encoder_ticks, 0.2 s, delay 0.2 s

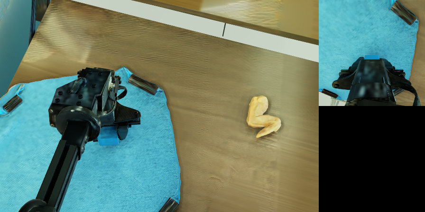R joints 12 10 14 2 66 -14, 313 65 40, -1 1 -100, 42 -91 -1, 30. Camera 99 -98 710, 38 14 -91, 34 -94 0
2180,2161,2202,2072,2804,1885,30

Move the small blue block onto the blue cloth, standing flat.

2192,2162,2233,2071,2756,1906,0
